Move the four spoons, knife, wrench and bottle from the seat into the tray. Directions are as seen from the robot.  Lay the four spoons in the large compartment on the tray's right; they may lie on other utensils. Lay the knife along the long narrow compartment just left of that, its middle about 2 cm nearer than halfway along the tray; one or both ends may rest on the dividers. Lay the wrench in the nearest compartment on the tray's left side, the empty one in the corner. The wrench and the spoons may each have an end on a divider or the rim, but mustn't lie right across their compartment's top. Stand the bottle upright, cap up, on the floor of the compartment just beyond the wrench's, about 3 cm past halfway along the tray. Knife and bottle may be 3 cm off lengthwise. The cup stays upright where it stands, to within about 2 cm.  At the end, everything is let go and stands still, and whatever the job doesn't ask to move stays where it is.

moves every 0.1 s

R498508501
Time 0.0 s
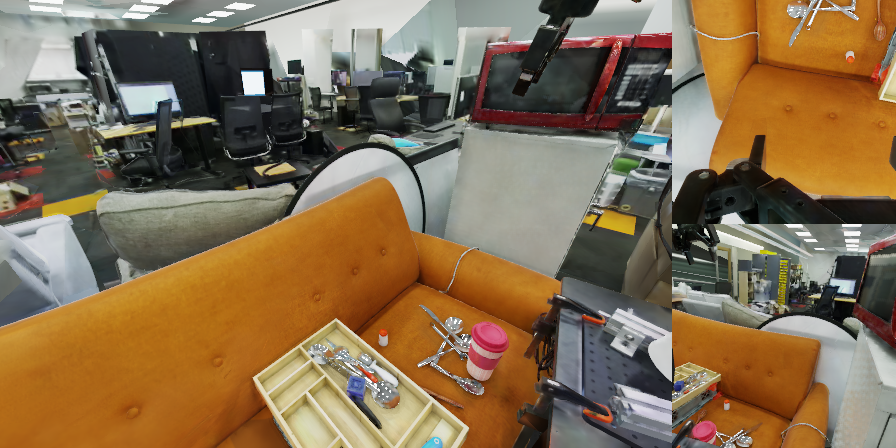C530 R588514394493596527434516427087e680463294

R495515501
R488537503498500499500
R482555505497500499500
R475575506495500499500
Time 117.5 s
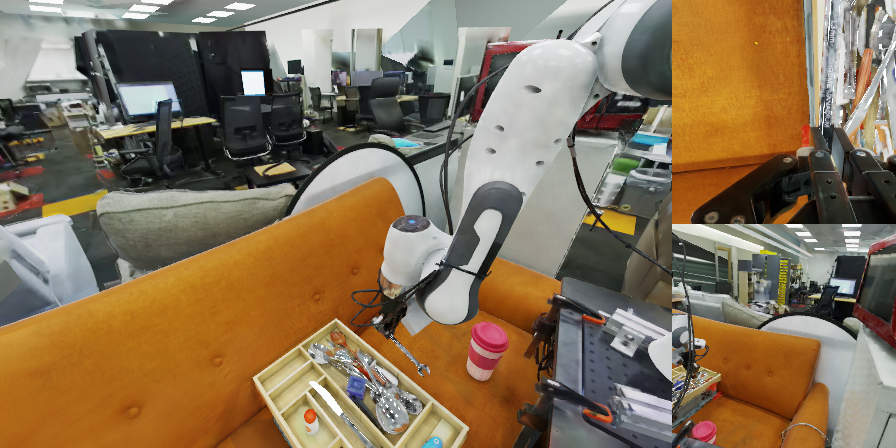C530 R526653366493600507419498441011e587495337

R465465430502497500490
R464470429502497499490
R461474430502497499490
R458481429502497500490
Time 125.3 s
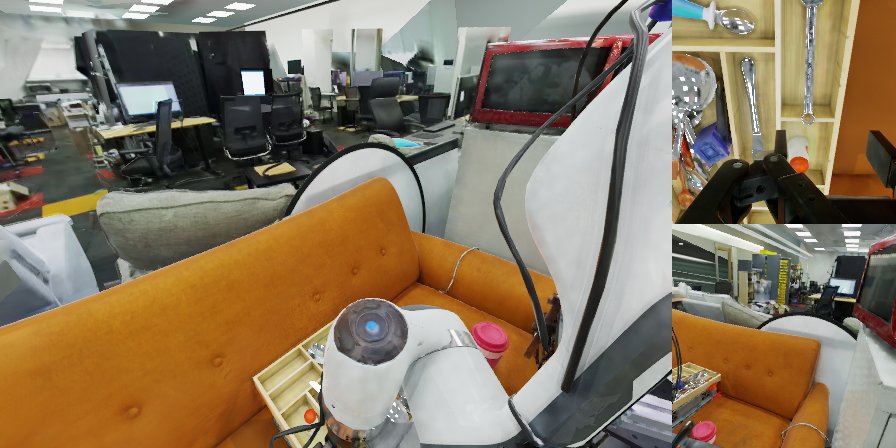C530 R497642304490599511425500434060e585497299

hold
hold
hold
hold
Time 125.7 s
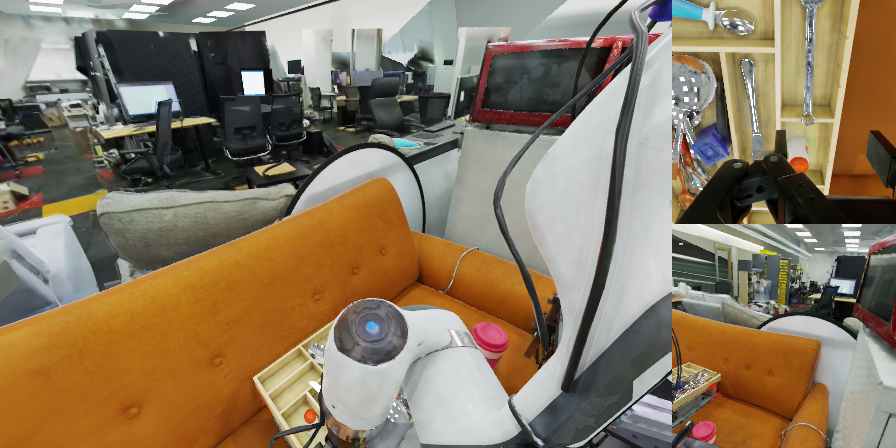C530 R497642304490599511425500434060e585497299

hold
hold
hold
hold
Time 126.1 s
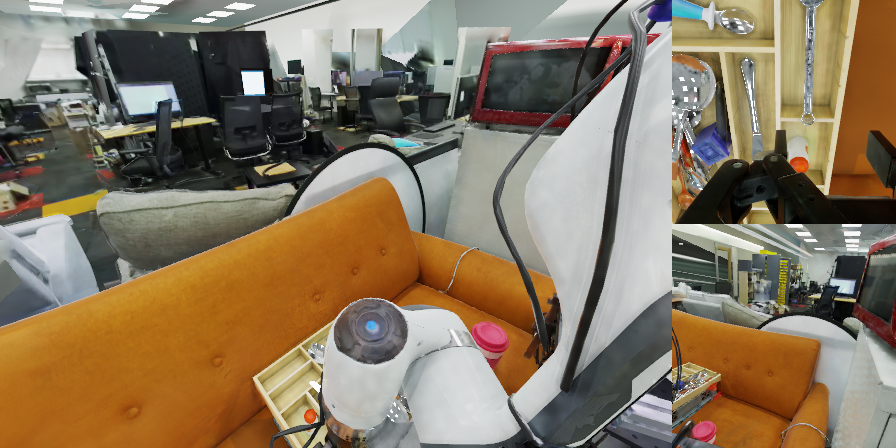C530 R497642304490599511425500434060e585497299

done
